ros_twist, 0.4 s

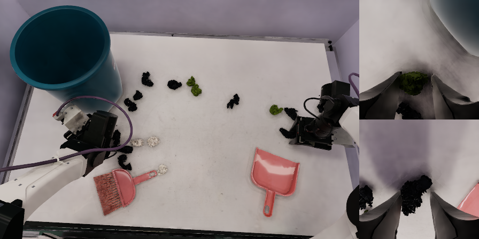R 369 -381 14, -4 -12 -99, -98 18 1, 39. L 340 300 19, 50 56 -66, 76 -65 2, 42. Camera 147 2 763, 34 1 -94, 4 -100 1

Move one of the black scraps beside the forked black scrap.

right_twist: {linear: {x: -0.001, y: -0.001, z: 0.002}, angular: {x: 0.00, y: -0.01, z: 0.00}}
right_gripper: {position: 0.026}
left_twist: {linear: {x: 0.003, y: -0.001, z: 0.001}, angular: {x: -0.01, y: -0.02, z: 0.00}}
left_gripper: {position: 0.029}
